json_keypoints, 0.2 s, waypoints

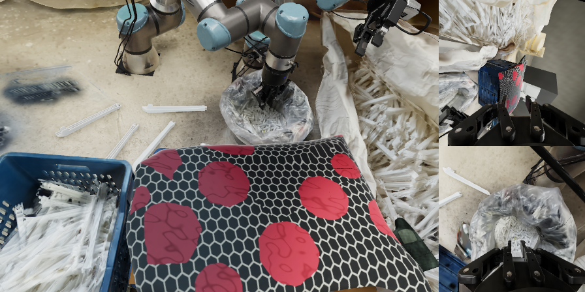R 290 270 151, 0 -1 -100, -62 79 0, 26. L 318 462 423, 89 -29 -36, 42 22 88, 49. Camera 924 147 842, -55 -1 -84, -11 99 6
{"right": {"points": [289.8, 270.5, 271.3, 303.7, 251.8, 151.4, 275.3, 288.1, 151.3]}, "left": {"points": [211.2, 496.0, 466.1, 332.5, 469.4, 453.4, 303.3, 454.2, 392.9]}}

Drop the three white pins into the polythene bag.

{"right": {"points": [289.4, 269.5, 354.7, 303.9, 250.8, 234.8, 275.0, 287.5, 234.7]}, "left": {"points": [211.1, 495.9, 466.1, 332.4, 469.3, 453.3, 303.3, 454.2, 393.0]}}
